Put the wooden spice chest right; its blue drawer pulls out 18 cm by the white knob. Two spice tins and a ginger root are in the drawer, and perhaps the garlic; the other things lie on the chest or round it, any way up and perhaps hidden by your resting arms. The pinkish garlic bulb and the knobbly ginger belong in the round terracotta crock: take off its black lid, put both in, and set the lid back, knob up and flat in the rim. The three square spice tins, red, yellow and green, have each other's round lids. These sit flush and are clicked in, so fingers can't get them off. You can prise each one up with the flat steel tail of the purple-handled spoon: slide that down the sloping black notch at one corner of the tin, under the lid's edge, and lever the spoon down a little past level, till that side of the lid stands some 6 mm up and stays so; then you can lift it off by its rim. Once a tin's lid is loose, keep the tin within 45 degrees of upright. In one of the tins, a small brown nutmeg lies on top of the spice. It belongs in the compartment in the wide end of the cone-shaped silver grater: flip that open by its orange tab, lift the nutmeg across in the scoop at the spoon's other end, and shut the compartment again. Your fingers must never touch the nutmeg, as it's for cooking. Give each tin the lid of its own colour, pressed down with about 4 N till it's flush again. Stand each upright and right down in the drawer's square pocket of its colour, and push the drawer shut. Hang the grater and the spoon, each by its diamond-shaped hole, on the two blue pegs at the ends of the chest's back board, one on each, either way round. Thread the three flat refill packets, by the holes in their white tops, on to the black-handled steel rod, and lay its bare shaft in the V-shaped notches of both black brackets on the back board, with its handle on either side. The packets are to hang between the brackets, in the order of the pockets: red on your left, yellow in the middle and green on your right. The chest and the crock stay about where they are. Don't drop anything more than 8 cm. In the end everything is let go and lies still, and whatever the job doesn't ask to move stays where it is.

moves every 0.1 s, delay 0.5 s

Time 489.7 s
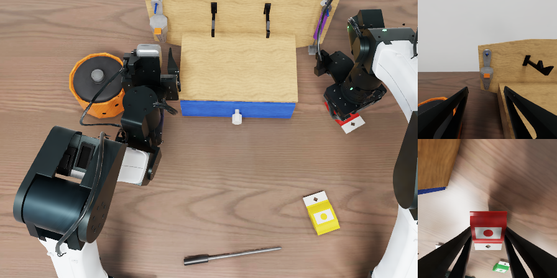C569 R564716346499600499581501559048 L467690371502511599600498498061

R501497486504451496490
R501500487504451496490
R502508488503456497490
R502513489501461497490
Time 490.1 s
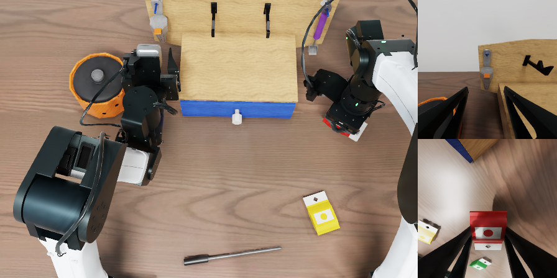C569 R563716340500600499547501588048 L467690371502511599600498498061

R502516491501472497490
R502518495501482497490
R502513495500489497490
R502509494499493497490
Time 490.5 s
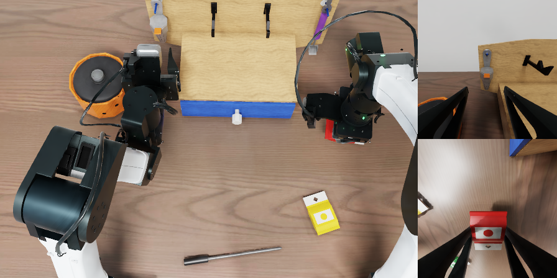C569 R563719336499600500505500600048 L467690371502511599600498498061

R502504494499495497490
R502503495499496497490
R502503495499497497490
R502503495499497497490
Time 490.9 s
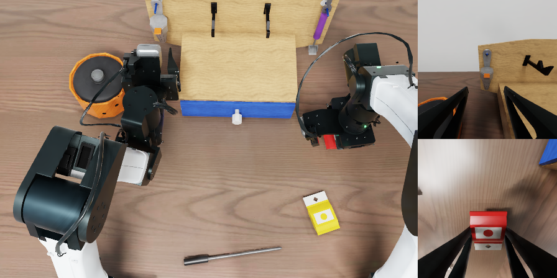C569 R563724335499600502485498599048 L467690371502511599600498498061

R502502496500498497490
R502500499500498497490
R502499500
R502498501
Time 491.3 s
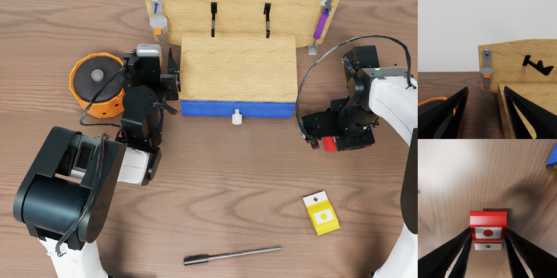C569 R563724334499600501483499599048 L467690371502511599600498498061

R502498501
R501498501
R500498501
R500499501
